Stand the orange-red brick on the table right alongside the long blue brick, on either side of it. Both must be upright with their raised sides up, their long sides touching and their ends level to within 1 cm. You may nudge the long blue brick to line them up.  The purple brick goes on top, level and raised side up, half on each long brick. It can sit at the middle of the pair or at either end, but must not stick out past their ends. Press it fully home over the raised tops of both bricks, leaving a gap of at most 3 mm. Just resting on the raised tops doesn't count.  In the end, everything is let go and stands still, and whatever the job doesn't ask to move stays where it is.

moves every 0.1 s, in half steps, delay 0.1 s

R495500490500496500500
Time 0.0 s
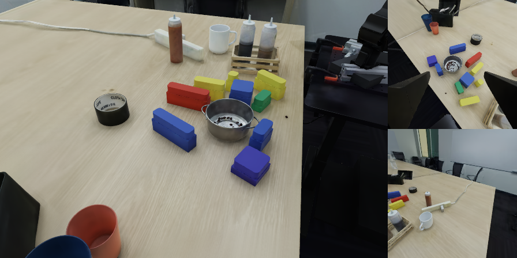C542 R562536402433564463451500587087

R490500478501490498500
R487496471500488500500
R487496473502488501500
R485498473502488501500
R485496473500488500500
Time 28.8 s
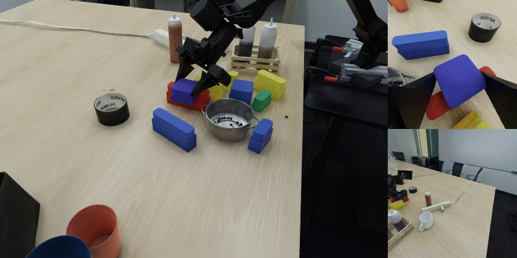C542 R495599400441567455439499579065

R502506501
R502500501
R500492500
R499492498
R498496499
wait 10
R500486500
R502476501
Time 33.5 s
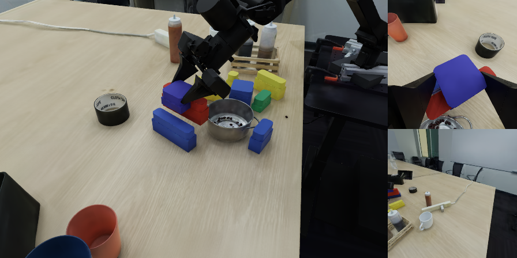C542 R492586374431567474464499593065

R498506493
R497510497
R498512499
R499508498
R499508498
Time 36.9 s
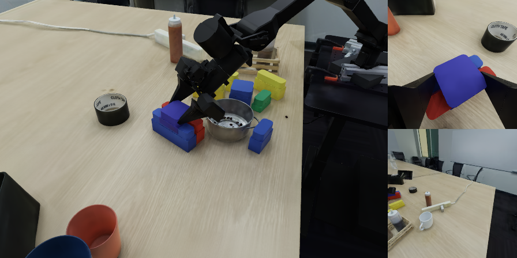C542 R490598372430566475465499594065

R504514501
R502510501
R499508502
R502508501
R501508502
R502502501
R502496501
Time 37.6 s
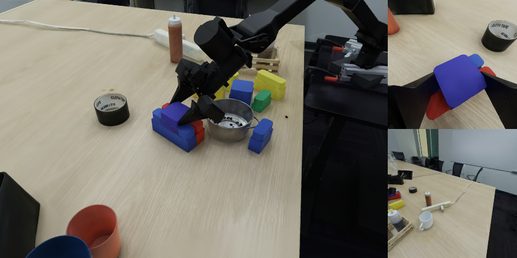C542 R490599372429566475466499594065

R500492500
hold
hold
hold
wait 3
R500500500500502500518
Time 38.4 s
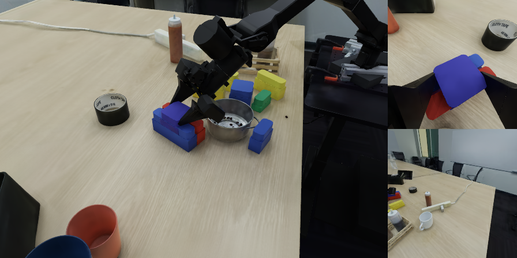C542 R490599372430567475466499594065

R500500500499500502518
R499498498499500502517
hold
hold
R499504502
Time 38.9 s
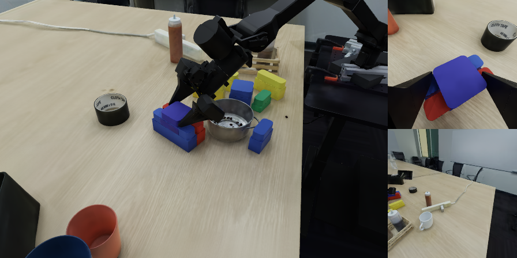C542 R490599372430567475466499594080

hold
hold
hold
R506490502500500500505
R513480506500500500505
R517474507
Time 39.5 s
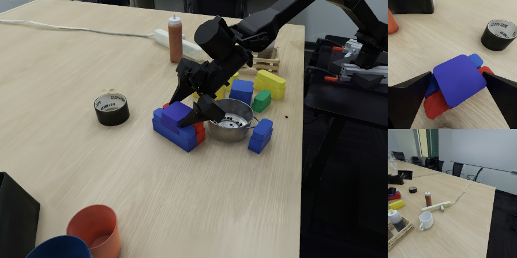C542 R491598372430567475466499594084

R517474507
R517474505
R515482506
R517484507
R521484508
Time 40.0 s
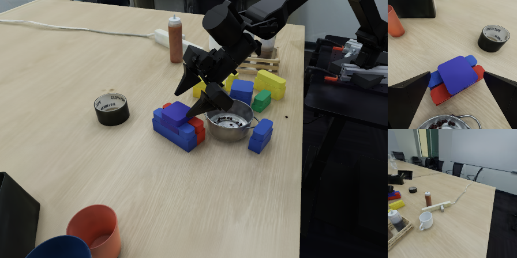C542 R495592374430567475466499594086

R523482507
R523482509
R523480509
R521484508
R511492505
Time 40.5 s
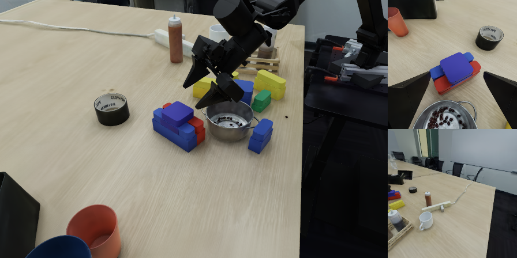C542 R500587376430567475466499594086

R504498499
hold
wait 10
R502504501
hold
hold
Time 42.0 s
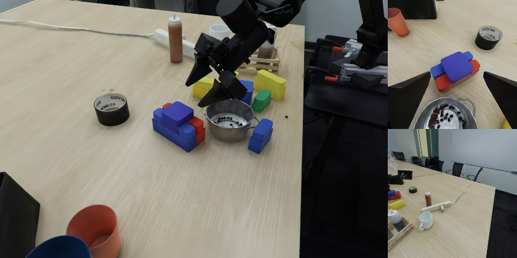C542 R501587376430567475466499594086

done
